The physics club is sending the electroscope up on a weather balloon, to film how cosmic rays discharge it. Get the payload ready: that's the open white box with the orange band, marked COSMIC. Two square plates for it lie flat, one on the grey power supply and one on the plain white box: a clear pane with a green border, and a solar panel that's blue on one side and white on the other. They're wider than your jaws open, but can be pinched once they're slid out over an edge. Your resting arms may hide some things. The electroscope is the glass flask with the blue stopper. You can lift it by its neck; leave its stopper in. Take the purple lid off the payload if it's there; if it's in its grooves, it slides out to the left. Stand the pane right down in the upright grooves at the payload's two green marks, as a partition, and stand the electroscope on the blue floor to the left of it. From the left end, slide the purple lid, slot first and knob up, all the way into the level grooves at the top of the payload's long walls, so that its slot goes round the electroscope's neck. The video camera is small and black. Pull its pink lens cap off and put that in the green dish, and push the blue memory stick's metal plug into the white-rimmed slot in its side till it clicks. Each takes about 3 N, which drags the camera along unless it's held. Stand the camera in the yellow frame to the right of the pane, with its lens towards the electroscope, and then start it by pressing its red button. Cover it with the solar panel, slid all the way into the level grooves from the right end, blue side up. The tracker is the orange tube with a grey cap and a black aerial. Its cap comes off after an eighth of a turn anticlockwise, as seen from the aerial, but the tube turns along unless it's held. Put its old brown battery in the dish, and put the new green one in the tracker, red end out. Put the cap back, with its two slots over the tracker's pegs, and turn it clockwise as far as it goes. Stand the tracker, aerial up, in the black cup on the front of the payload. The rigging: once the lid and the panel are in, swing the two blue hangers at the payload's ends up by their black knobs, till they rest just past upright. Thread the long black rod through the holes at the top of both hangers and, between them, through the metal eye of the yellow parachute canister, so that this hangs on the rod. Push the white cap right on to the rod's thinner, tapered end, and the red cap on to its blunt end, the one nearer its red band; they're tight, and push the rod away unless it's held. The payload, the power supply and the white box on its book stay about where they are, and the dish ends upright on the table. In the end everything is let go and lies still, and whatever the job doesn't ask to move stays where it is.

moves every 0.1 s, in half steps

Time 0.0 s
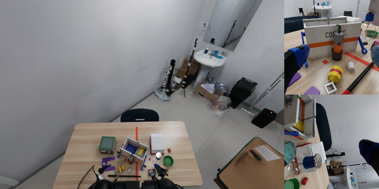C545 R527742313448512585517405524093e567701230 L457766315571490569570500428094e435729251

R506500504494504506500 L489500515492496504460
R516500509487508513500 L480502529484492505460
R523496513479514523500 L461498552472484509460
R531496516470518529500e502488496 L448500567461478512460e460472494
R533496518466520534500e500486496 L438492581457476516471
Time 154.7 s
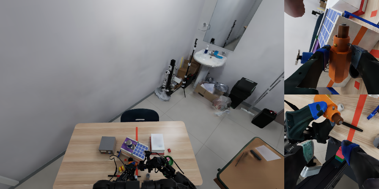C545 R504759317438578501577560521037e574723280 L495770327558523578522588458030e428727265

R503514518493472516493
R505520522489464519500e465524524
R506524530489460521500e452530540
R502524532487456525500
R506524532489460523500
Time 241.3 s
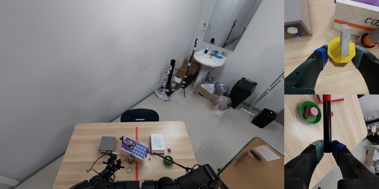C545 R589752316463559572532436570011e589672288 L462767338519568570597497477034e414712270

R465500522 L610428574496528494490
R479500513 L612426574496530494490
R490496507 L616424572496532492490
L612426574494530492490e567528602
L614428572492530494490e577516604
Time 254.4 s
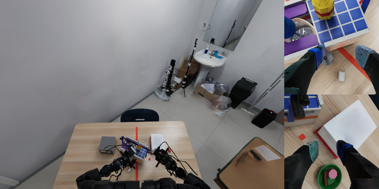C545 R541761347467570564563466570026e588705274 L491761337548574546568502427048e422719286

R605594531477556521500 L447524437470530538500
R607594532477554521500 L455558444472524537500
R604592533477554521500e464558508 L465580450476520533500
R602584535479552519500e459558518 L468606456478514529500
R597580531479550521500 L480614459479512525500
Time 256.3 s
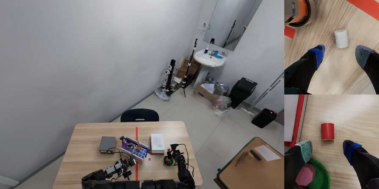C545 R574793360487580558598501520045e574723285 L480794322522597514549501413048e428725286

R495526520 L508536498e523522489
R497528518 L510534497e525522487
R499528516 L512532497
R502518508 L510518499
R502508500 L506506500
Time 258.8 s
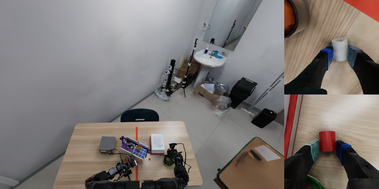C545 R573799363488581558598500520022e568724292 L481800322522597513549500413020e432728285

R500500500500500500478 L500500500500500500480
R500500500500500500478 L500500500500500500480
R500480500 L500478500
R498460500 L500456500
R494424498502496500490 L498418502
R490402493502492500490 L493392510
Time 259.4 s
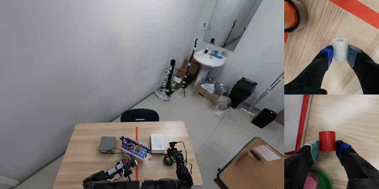C545 R572790363487581557598501522022e574722287 L483790320523597511548498412020e429726285

R474386491504482500490 L495370514
R463384486504474500490 L495364512
R443404473502462500490 L497360512
R430424464502454498490 L497360514
R412448451500444498490 L495370522510502499490e479444551
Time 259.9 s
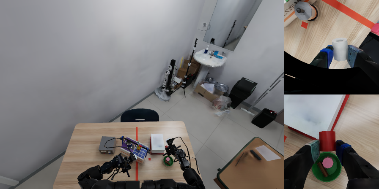C545 R559767357471580552587500549022e584712279 L482758320523597510548497413020e423718290

R405456447500436500490 L492380530516504499490e477430555
R403462445500434500490e506488498 L477408549530512502490
R405464445500436498490e502494506 L473430563542518500490
R416456456502446500490 L464462576550522499490
R426450464502454500490 L457482586556526499490e454454456
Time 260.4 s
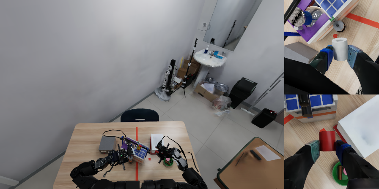C545 R537757344449581530551500586022e586709280 L479740333531588536533526409020e416707293

R447464485502472500490 L445498589552530503490e460456452
R458480502502486500490 L437504591548534508490
R478494503 L435504603542536510490
R490496501e505486510 L437506603535542512490
Re510480507 L434500615527542513490
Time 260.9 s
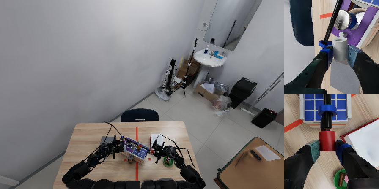C545 R530754343446581525542499591022e585709284 L466741357544573552495560420020e412701288

L436494623519542517490e522480569
L450502618513538515490e535474588
L454508610511534517490
L478538571509520511490
L500568534504506504490
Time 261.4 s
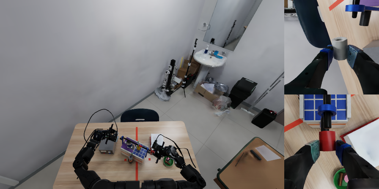C545 R530753343446581525542499591022e585708284 L454747379549573547468565431020e420699303

Re506484504 L522564497
Re508484504 L527544485
L520514491
L512502497e502514496
Le502512496
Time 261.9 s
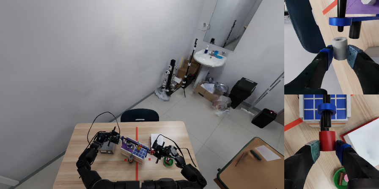C545 R530753343447581525542499591022e586706285 L457754378549575545467564430020e422703304

L504498500
L506500498
L504498502
hold
hold
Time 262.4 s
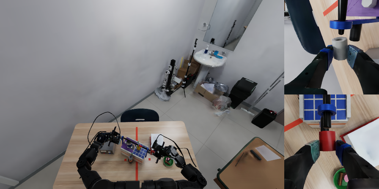C545 R530753343447581525542499591022e586706285 L458754378550574545467564430020e422703304

hold
hold
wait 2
R498500500 L500502498504506506490
R498498502500504498490 L502504498505512512490
L502504500507516514490
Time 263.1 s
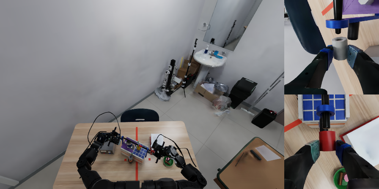C545 R530753344447581526543499590022e586706285 L458755378548576544461564433020e422703304

L504500502507516514490
L504498502506508508490
L502496502e502506500
hold
hold
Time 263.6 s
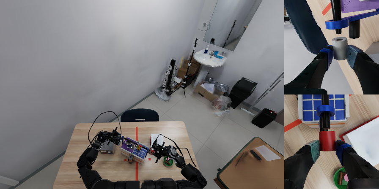C545 R530753344448581526543499590022e586706285 L458755378546577545455564437020e423703305

L502502498
hold
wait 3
R496500500 L504500498498502500490
R494502500500498502490 L506498496
R494502500 L504498498
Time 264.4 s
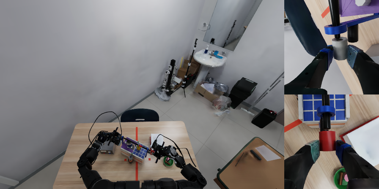C545 R530753344448581526543499590022e586706285 L459755377547577543455563437020e423703305

hold
R496500504 L500498502
R492500506 L502498500
R490502505 L504498498
R490504505 L504498498
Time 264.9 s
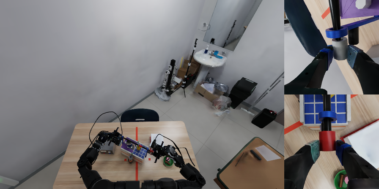C545 R528753344447581526542499591022e585708286 L460755377547577543454563437020e423703305

R490502505 L504500498
R488500505e497496512 L506500496
R488500505e497496512 L508500496
R488500505 L508500494
R486500505 L510502493
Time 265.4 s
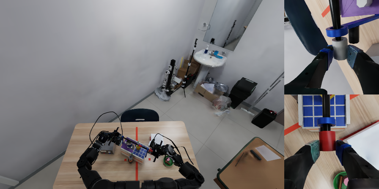C545 R526753346448581526542498591022e584708288 L460754377545577544454563437020e423703305

R484500505 L514502493
R486500505 L516502493
R484500505 L518502491498502494490
R484500505 L523502487498504494490
R484500505 L529504485496504494490
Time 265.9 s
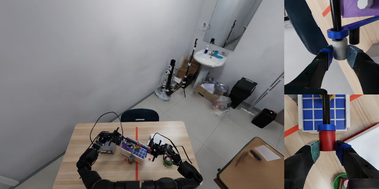C545 R524753346449582526542498591022e583709290 L461754377545577545454563437020e422703304

R484500505 L525504487496504496490
R500500500500500500490 L500500500500500500490
R500500500
hold
hold
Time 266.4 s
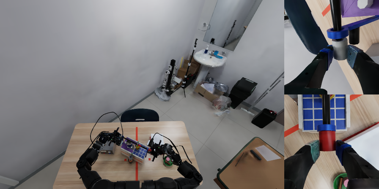C545 R524753346449582525542499591022e583709290 L461754377544577546454563437020e422704304

hold
R498500500500500500514 L502502498500500500514
R500500502500500500512 L502502498500500500509
R500500500500500500510 L502500500500500500507
hold
